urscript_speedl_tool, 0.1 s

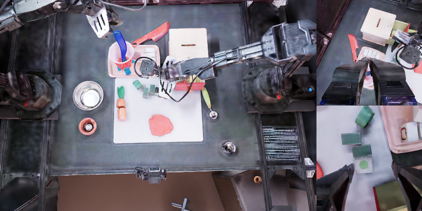R 10 985 331, -37 92 12, 21 -5 98, 58. L -114 724 438, 58 78 23, 36 0 -93, 0. Camera 1070, 1 97 24, 100 -1 0

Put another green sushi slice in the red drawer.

speedl(in_tool([0.000, -0.016, 0.024, 0.08, -0.02, -0.12]), a=5) # right
rq_move(5) # right
speedl(in_tool([0.000, 0.000, 0.000, 0.00, 0.00, 0.00]), a=5) # left
rq_move(255) # left
